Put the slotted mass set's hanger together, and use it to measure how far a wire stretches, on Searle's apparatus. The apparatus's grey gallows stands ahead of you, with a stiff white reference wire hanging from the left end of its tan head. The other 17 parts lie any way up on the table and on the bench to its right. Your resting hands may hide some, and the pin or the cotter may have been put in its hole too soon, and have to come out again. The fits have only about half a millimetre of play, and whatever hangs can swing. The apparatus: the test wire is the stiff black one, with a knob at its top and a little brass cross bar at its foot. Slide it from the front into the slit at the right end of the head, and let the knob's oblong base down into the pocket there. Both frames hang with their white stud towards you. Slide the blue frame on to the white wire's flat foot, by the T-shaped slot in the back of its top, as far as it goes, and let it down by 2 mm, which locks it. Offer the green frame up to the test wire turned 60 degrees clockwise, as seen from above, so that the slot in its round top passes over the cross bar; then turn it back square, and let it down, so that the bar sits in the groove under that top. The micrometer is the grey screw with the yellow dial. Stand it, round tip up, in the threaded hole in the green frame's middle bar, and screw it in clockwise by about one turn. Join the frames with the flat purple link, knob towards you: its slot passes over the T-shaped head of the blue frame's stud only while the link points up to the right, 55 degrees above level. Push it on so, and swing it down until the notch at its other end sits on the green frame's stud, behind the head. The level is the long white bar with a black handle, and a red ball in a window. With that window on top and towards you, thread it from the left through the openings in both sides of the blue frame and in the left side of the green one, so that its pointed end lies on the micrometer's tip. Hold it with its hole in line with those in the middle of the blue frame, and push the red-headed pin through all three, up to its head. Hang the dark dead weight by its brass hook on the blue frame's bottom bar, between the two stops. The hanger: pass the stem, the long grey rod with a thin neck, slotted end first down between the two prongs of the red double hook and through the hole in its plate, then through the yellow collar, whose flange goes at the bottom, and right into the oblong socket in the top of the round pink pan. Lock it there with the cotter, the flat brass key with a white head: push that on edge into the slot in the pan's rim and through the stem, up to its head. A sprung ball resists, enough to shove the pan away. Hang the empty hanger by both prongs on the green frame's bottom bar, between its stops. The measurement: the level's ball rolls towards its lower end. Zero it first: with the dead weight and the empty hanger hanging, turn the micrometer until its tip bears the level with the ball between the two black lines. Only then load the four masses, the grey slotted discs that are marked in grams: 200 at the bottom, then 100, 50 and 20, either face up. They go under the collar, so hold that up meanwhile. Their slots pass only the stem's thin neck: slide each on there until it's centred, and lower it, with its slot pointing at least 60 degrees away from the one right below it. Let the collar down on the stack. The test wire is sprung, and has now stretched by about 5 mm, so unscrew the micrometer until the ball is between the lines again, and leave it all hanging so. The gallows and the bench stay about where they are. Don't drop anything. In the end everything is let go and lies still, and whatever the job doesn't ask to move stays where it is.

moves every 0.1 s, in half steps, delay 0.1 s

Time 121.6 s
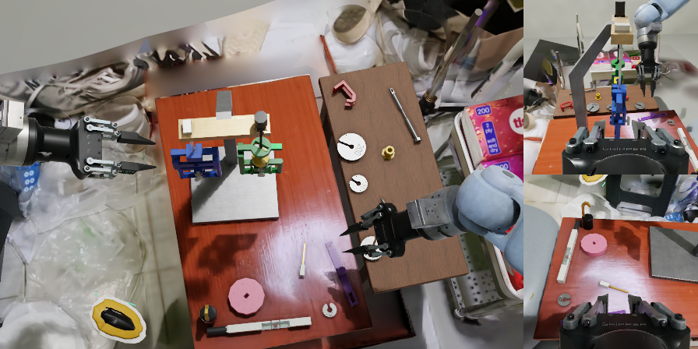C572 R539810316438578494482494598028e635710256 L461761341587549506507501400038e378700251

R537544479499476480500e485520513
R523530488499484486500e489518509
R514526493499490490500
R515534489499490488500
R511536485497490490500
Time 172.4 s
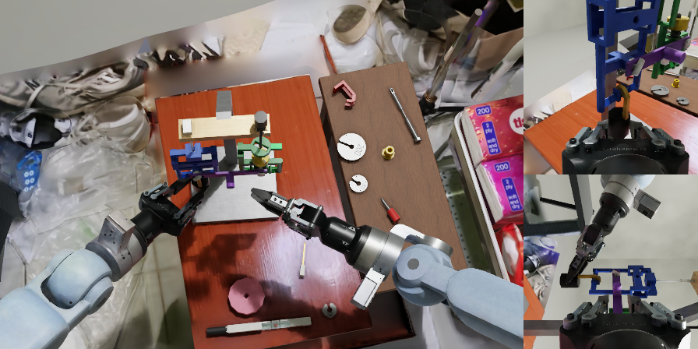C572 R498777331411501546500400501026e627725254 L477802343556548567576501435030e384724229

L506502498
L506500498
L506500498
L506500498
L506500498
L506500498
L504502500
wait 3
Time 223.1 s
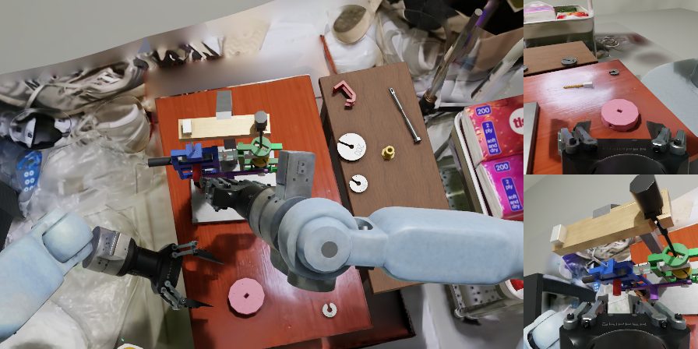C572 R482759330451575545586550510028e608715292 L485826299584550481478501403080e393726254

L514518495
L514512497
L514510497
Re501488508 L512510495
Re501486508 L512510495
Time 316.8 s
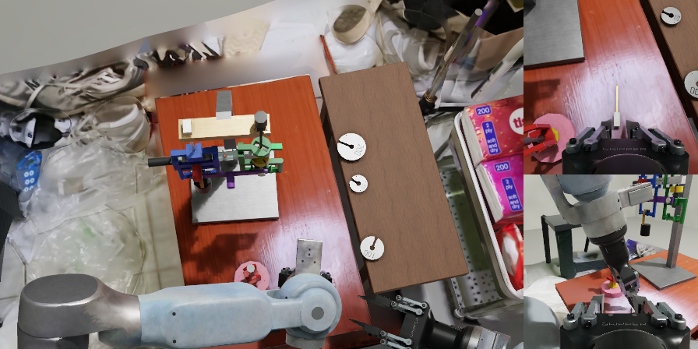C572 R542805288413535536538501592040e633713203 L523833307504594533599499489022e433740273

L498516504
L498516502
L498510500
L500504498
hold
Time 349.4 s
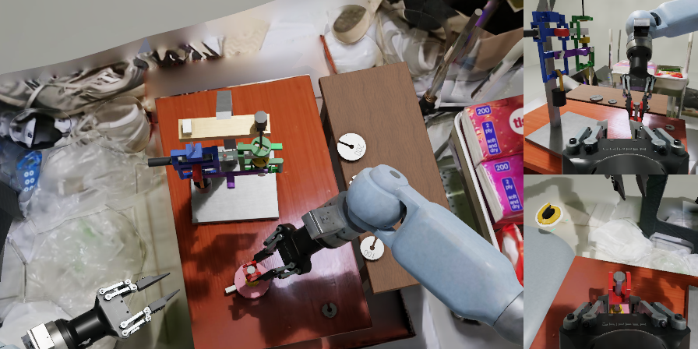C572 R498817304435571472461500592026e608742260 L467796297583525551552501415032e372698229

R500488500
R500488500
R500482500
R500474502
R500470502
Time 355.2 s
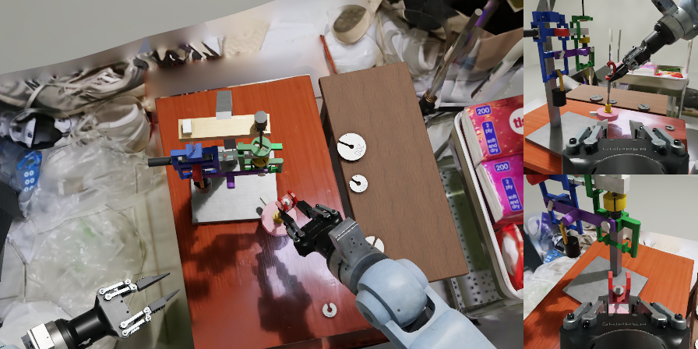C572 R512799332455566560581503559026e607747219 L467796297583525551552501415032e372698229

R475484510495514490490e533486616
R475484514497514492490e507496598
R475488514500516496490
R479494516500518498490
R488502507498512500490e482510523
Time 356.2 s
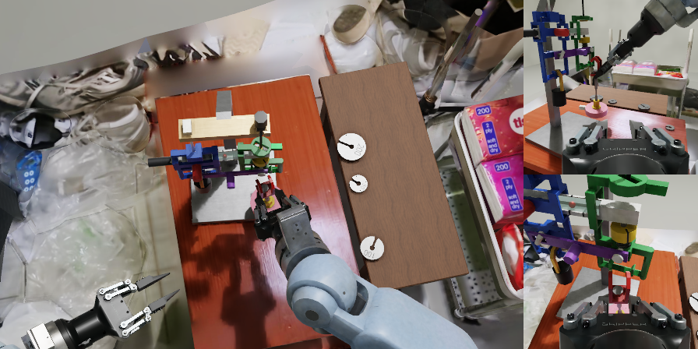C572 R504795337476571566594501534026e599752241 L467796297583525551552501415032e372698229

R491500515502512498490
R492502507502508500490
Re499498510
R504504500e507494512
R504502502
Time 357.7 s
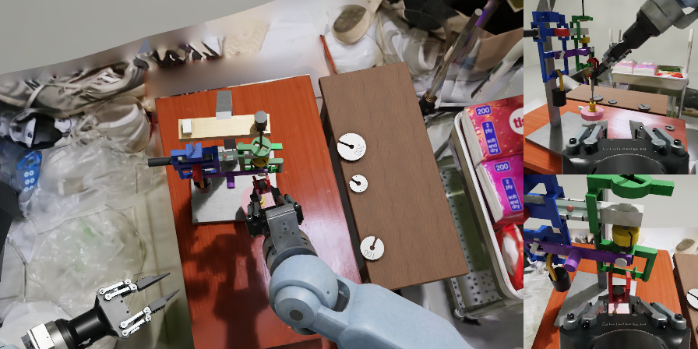C572 R503796339481571568596500527026e597752246 L467796297583525551552501415032e372698229

hold
hold
hold
hold
hold
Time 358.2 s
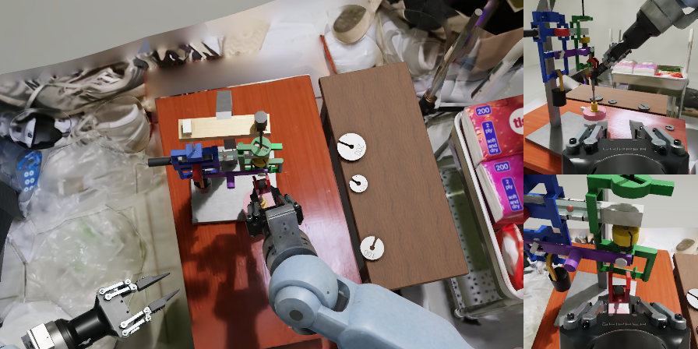C572 R503796339481571568596500527026e597752246 L467796297583525551552501415032e372698229

hold
hold
hold
hold
hold
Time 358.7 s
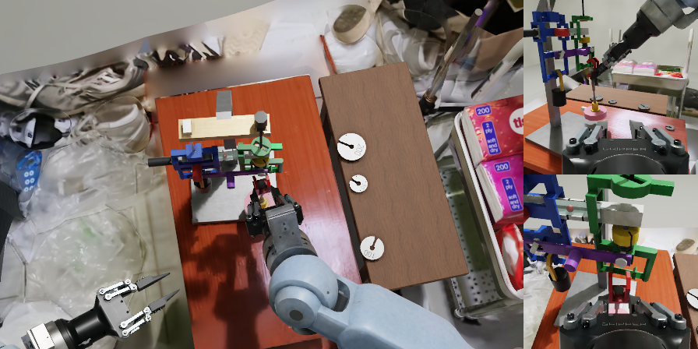C572 R503796339481571568596500527026e597752246 L467796297583525551552501415032e372698229

hold
hold
hold
hold
hold
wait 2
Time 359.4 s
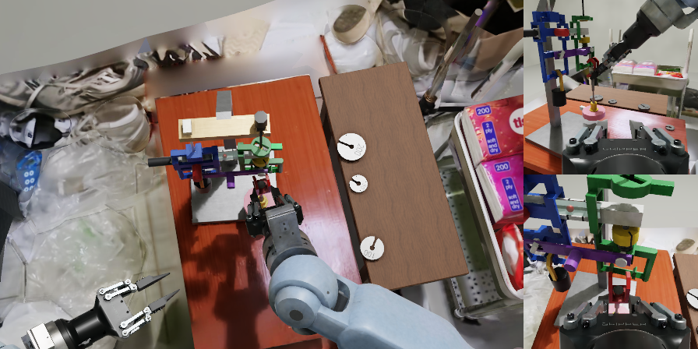C572 R503796339481571568596500527026e597752246 L467796297583525551552501415032e372698229

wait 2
R500500502500502500490
R498500506500506500490
R499500508500508500490e496496530
R499498508500508502490e503490540
R501498510500506500490
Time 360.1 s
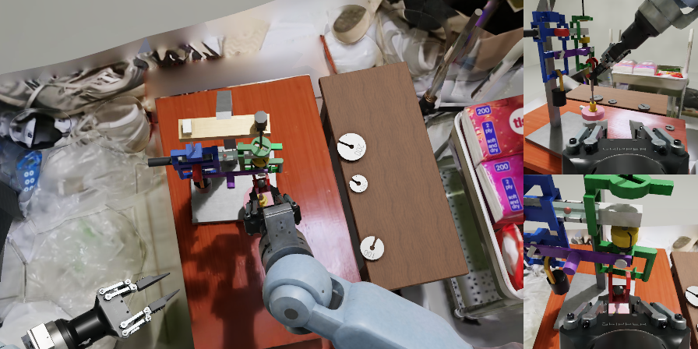C572 R503796339484571569597500522026e596753249 L467796297583525551552501415032e372698229

R498500506500506500490
R496500506500508500490
R499500508500508500490e490498521
R499500508500508500490e494496525
R501500510500506500490
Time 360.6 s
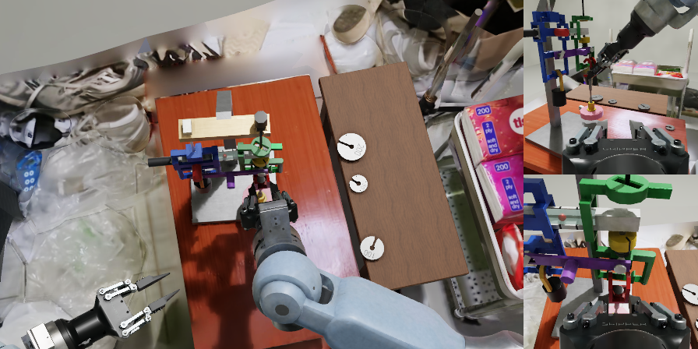C572 R503796341489571570599500516026e593753253 L467796297583525551552501415032e372698229

R496502506500506500490
R498500506500508500490
R499500508500508500490
R501500508500508502490
R501500508500508502490
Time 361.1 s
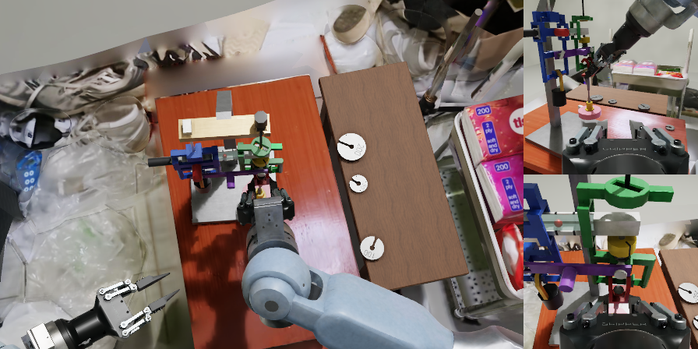C572 R503796343493571570600500510026e590754254 L467796297583525551552501415032e372698229

R501500508500508500490
R498500504
R498498504
hold
hold
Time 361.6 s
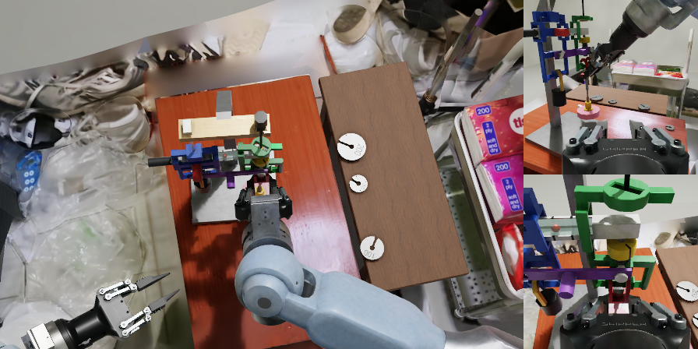C572 R503796344496571571600500506026e587755254 L467796297583525551552501415032e372698229

hold
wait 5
R500506500
R502512500
R500514500
R500516498
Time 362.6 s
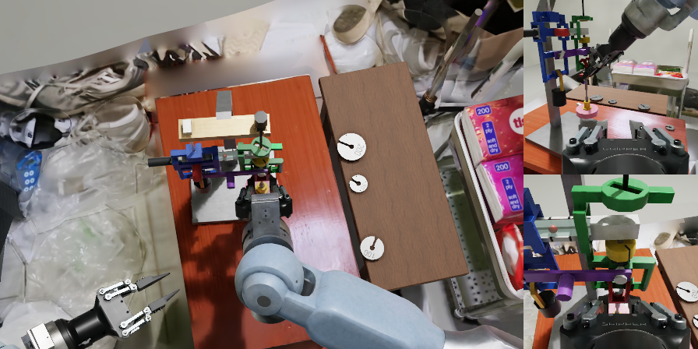C572 R503797345496571571600500505026e587755254 L467796297583525551552501415032e372698229

R500512496
R500506496
R500504496
R500504496
hold
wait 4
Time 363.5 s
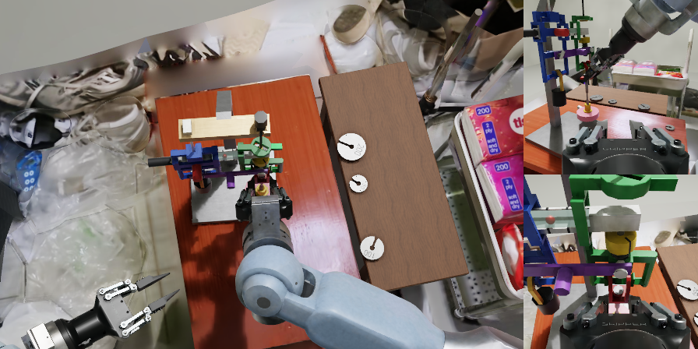C572 R503799344496571571600500505026e587755254 L467796297583525551552501415032e372698229

hold
R500500500500500500515
R500500500500500500515
R500500500500500500513
R500500500498500500505
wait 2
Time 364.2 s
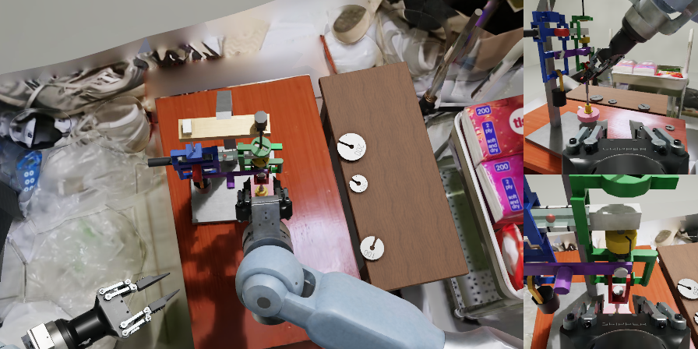C572 R503799344496571570600500506040e587755254 L467796297583525551552501415032e372698229

hold
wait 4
R501486486496500500500
R502474474490500501500
R499454456484500501500
R500442444478502500500
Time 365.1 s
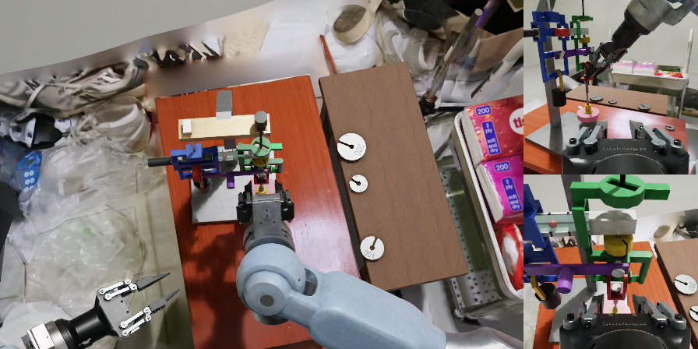C572 R504796340497575566600500505040e586755252 L467796297583525551552501415032e372698229

R496442446486498507500
R501480462493502511500e478512443
R509496491
hold
hold
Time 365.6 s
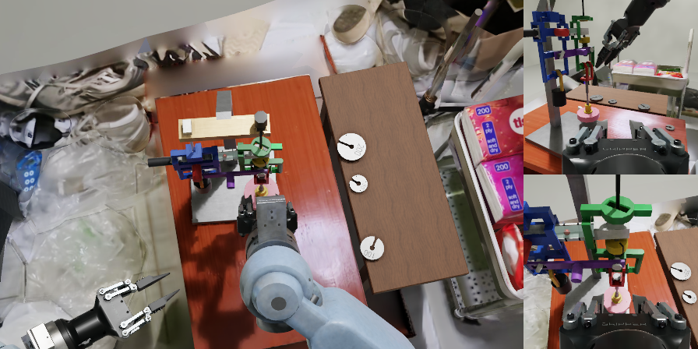C572 R504787332494580560600503506040e577760239 L467796297583525551552501415032e372698229

hold
R502504500e500500498
R508508501498502502500e503500492
R516514505498504506500e511500481
R529520508499506510500e518498469
R541524509499510510500e525496458
R553526512501512512500e529494452
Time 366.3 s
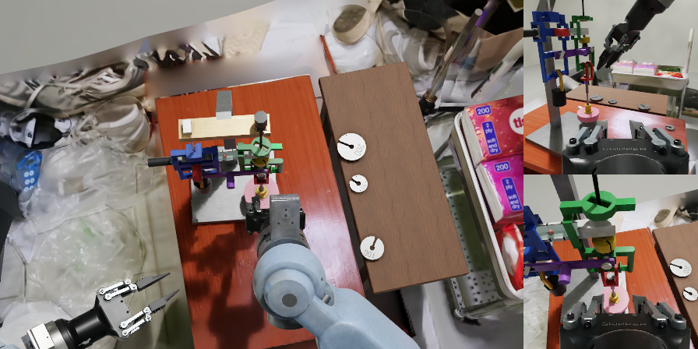C572 R507790333492580560600508502040e579760234 L467796297583525551552501415032e372698229

R561526514503510514500e536490441
R577526512505510512500e539484435
R587520514507510512500e541480433
R597516513509510509500e543476429
R605510512510508505500e543470429
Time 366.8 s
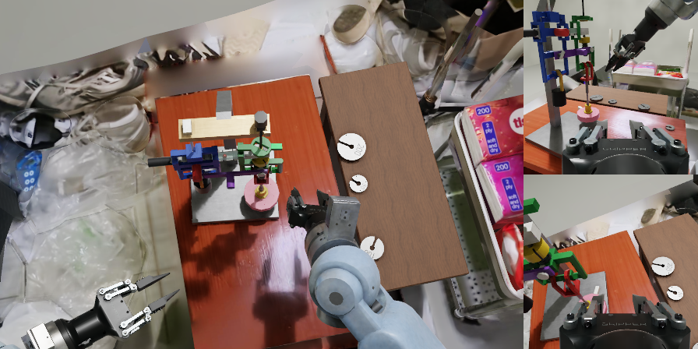C572 R525795338488576564598520495040e588756219 L467796297583525551552501415032e372698229

R609502508512504503500e545464427
R613494506516500501500e545458427
R612486502516498499500e547452428
R608480494516494495500e545448434
R600470491515488491500e543444437
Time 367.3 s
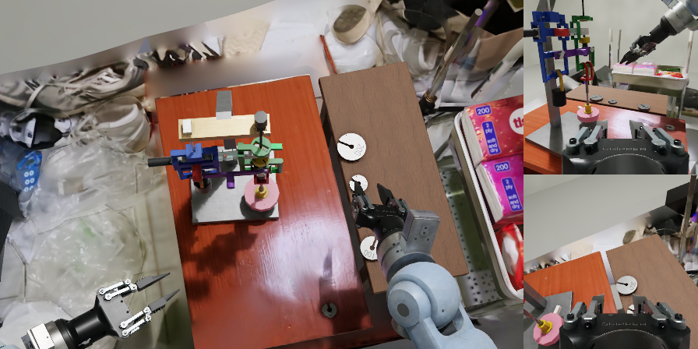C572 R551793340486566574597523498040e599746202 L467796297583525551552501415032e372698229

R589468481513484489500e542442443
R579462480513482487500e540440449
R566464475511480485500e537440455
R552466472509476485500e533442461
R542470469505476486500e530444468
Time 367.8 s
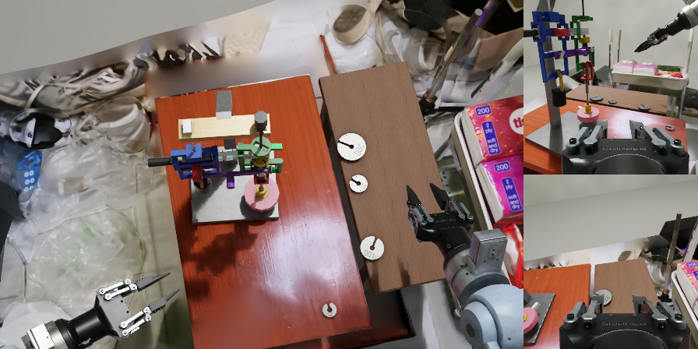C572 R570784336480558579598512517040e609732189 L467796297583525551552501415032e372698229

R534472467503478486500e528448474
R524476470501478488500e524454478
R516482473501480490500e521460484
R514486477501484492500e515468487
R509492479500488494500e511476491
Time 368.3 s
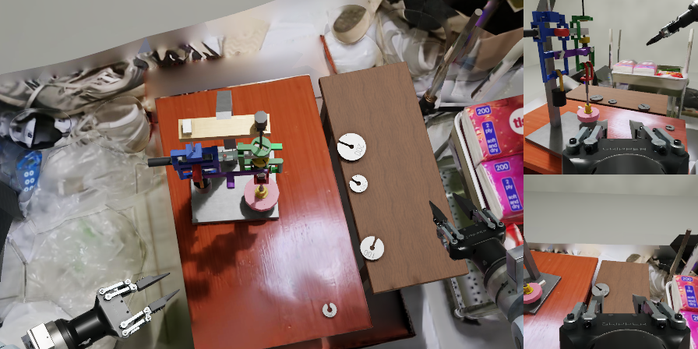C572 R577778328471559575593501536040e615721183 L467796297583525551552501415032e372698229

R505494490498492496500e508486497
R500496496e504496502
hold
hold
hold
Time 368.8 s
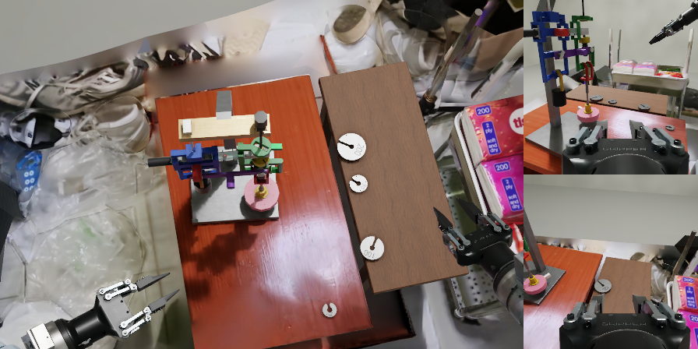C572 R578777326468560573592500540040e617718182 L467796297583525551552501415032e372698229

hold
R486498503502494502500
R475496508504488504500
R459496511504480506500
R447496514505476508500e537492543
R437494517507472508500e540496553
R433496517507470510500
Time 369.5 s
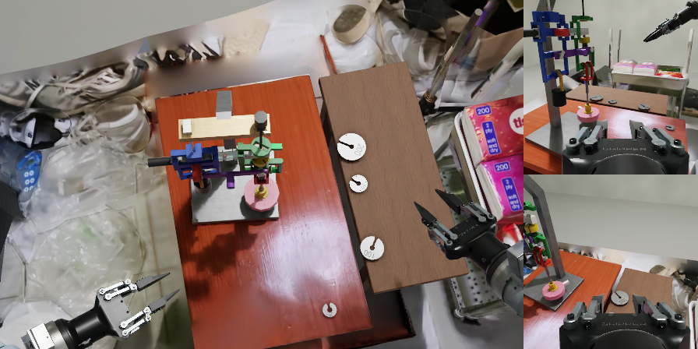C572 R567775329454555570584502554040e622717189 L467796297583525551552501415032e372698229

R457500513505480508500
R457500513504480506500
R439496515505472510500
R455494513505480508500
R459498515504480506500
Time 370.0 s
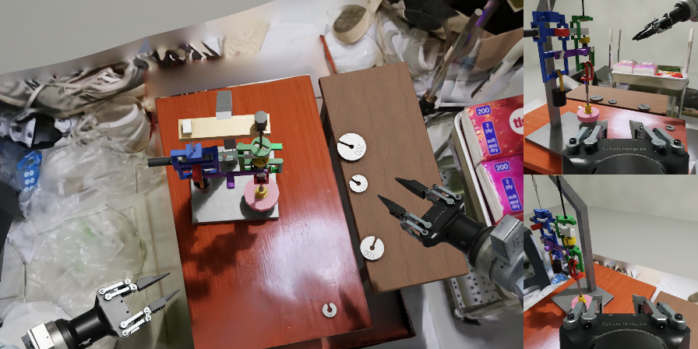C572 R552773332435547560569504572040e628719202 L467796297583525551552501415032e372698229

R439496515507472508500
R457496517504480506500
R457498513505480508500
R441494514507472510500
R457496515504480506500
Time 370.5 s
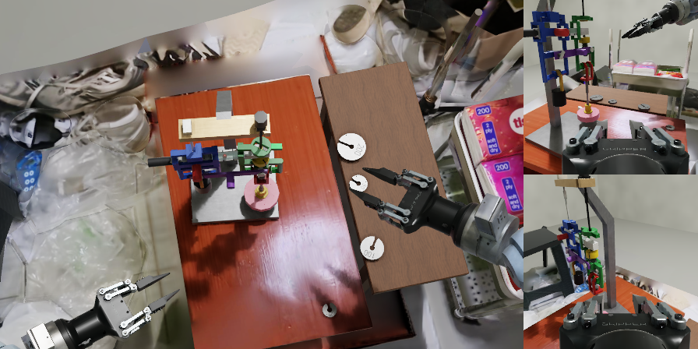C572 R539771335421539547552504585040e629724215 L467796297583525551552501415032e372698229

R457496519504480506500
R441496516507472510500
R457496517505482508500
R457498517504482506500
R445496514505474508500
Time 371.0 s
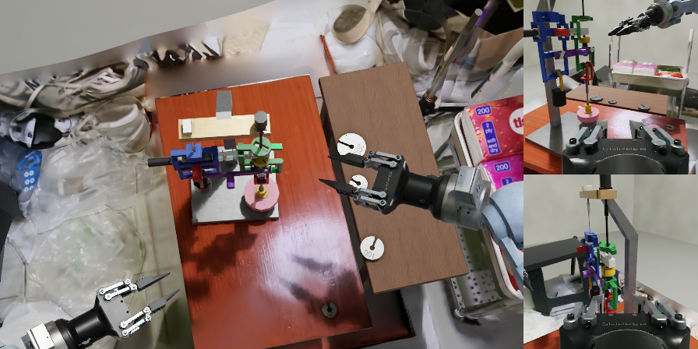C572 R526769339411532531534502594040e626731231 L467796297583525551552501415032e372698229

R453492517505480508500
R465502517502490504500
R467508510502494502500
R466508506
R474506506500496502500
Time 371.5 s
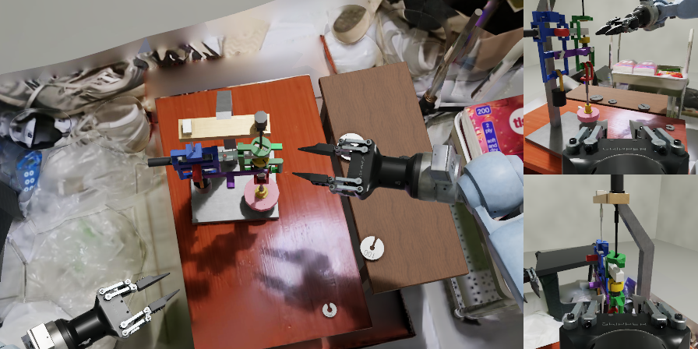C572 R515768341406527520521500598040e620737242 L467796297583525551552501415032e372698229

R480506505
R486506505
R486506501
R486508503
R484508503
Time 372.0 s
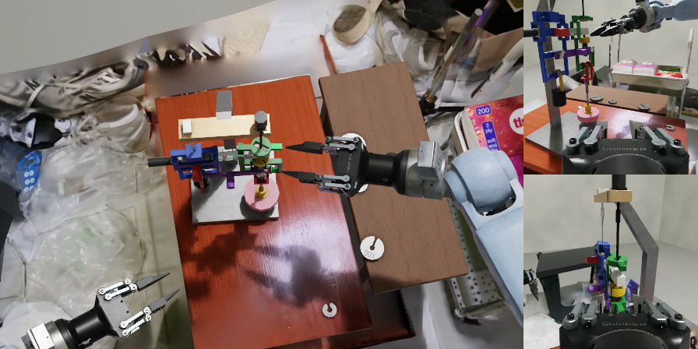C572 R511769342405527519519500598040e617739244 L467796297583525551552501415032e372698229

R484508503
R490504503
R498504502
hold
hold
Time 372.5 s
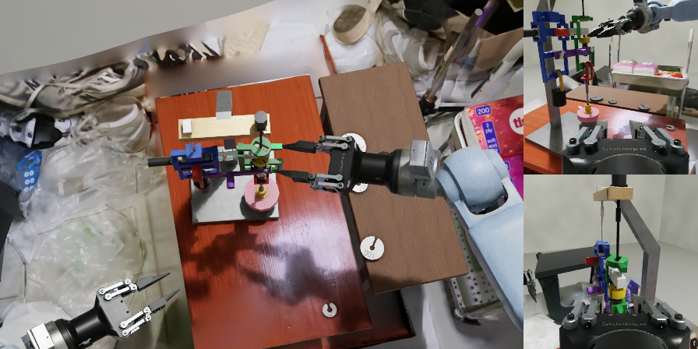C572 R509769343405527519519500598040e615740245 L467796297583525551552501415032e372698229

hold
hold
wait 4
R486502501
R476504502
R472504502
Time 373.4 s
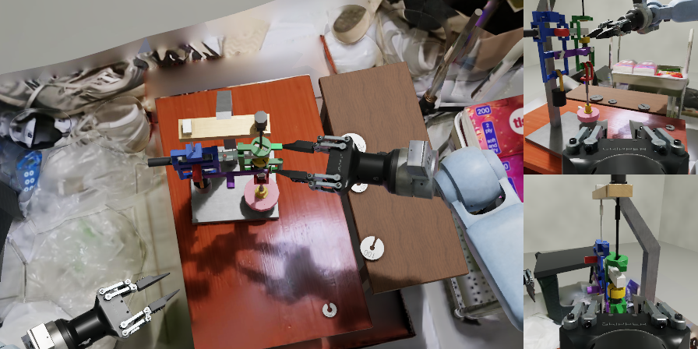C572 R507770343406527519520500598040e615741246 L467796297583525551552501415032e372698229

R480504503
R484504503
R486506503
R486506503498498500500
R486506503
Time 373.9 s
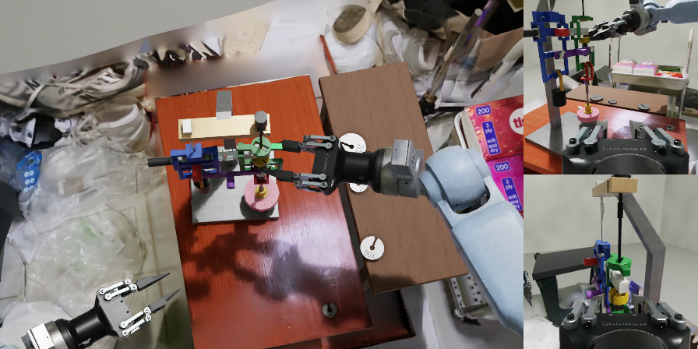C572 R502771344405526519519500598040e612743247 L467796297583525551552501415032e372698229

R490504503
R494502500
hold
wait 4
R500500500500494500500
R500500500500488500500
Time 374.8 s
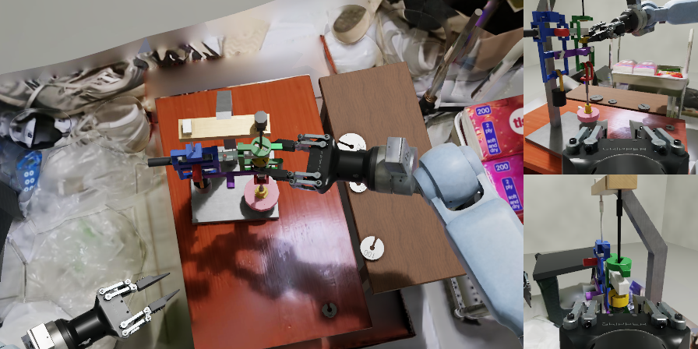C572 R500772344405527517518501598040e610743249 L467796297583525551552501415032e372698229

R502498502500486500500
R502498502500486500500
R500500502500492502500
hold
R500502496500498500460
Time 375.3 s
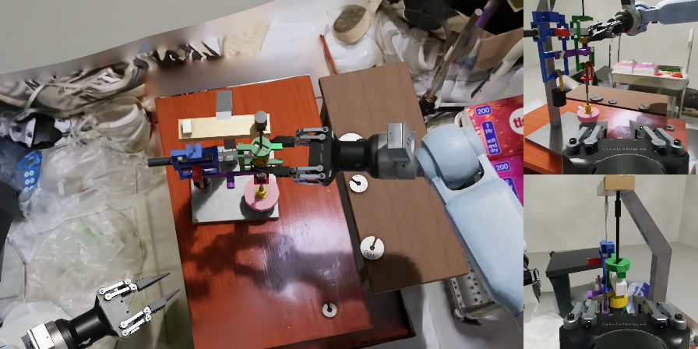C572 R500772344404526508509501600040e609743255 L467796297583525551552501415032e372698229

R500498498500498500460
R500498498500500500472
R502498500500500500473
R502498498500500500473
R502498498500500500473
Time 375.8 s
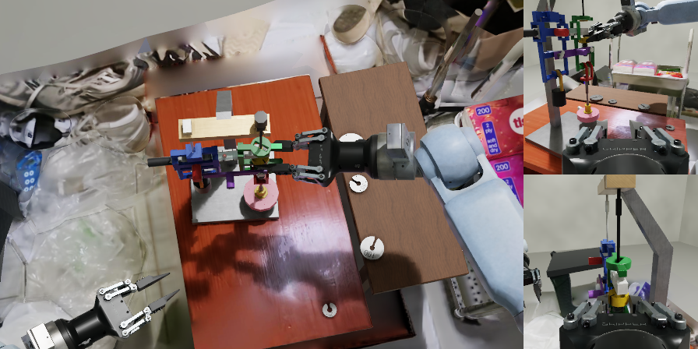C572 R500772344404527508508501600028e609743253 L467796297583525551552501415032e372698229

R502498500500508500490
R502498500500518500490
R502498496502528500490
R500498496502534500490
R499498492500536502490
R497496492500536502490
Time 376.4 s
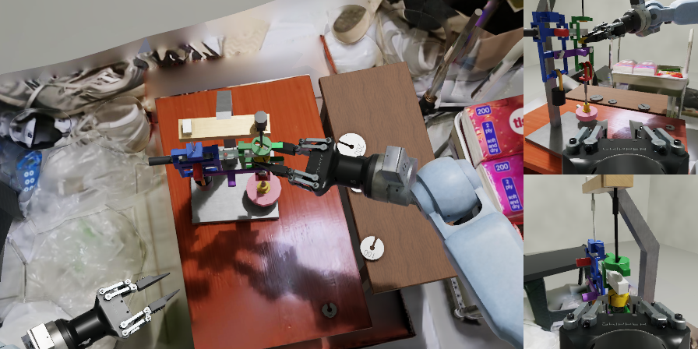C572 R501772346408527530531501595028e610745242 L467796297583525551552501415032e372698229

R497496490500536500490
R497496492500536500490
R497496492500536502490
R497496492500536502490
R500496494498536502490
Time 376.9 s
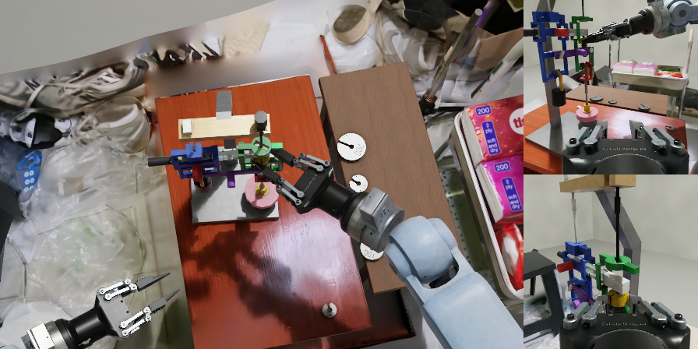C572 R501772346424526560562500579028e605749223 L467796297583525551552501415032e372698229

R498496494498536502490
R496498494500534500490
R495498492500530500490
R495498492500516502490
R496498494
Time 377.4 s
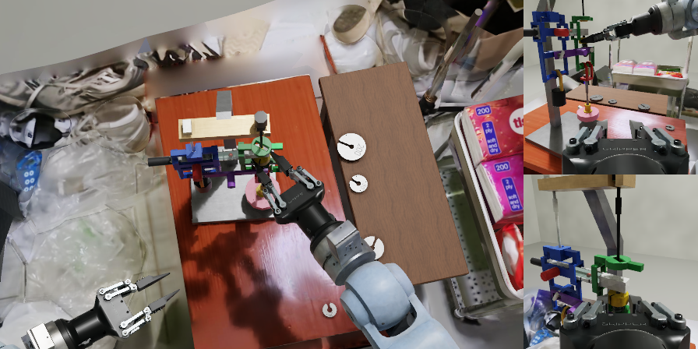C572 R501772346445526579582500557028e592753209 L467796297583525551552501415032e372698229

R502498500500500500514
R502498500500500500511
R500498500500500500509
hold
hold
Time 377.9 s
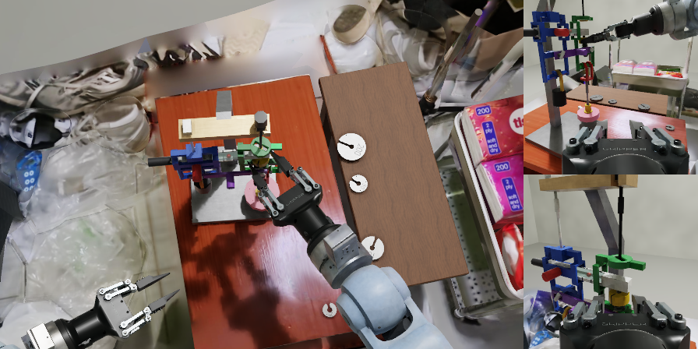C572 R501772345446526580583501556038e591753208 L467796297583525551552501415032e372698229

hold
hold
hold
hold
hold
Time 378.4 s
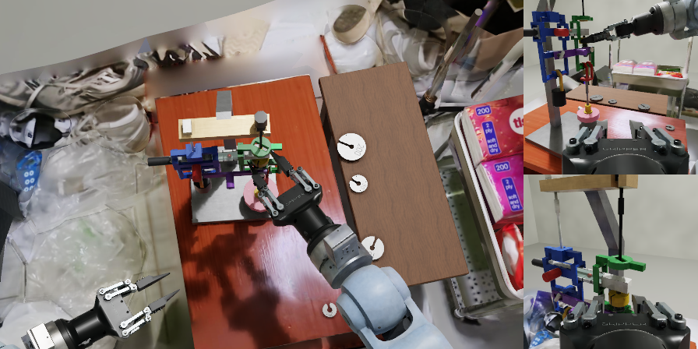C572 R501772345446526580583501556038e592752209 L467796297583525551552501415032e372699229

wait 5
R506498496500494500500 L509506509500492500500
R509498489500488500500 L519512519500486500500
R517496485500480500500 L540518525500482500500
R518494479500474500500 L547520537500476500500
R527494484502474498500 L555522538500472498500e524562502
R525496486502474498500 L555524540498470498500e530570500
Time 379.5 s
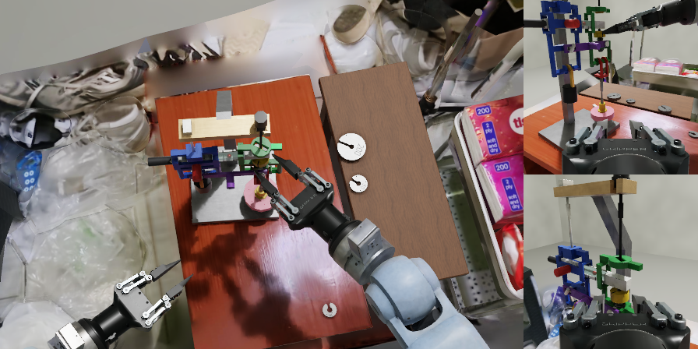C572 R504771342433526570572501569038e602748211 L473801305572526565566503425032e375706231

R520498495500482498500 L544518529498478496500
R518500499500486498500 L544516529500478498500
R514500493500484500500 L543526541500472500500
R516502499500488500500 L546518529500480498500
R508502501 L540520531500478500500e544564501
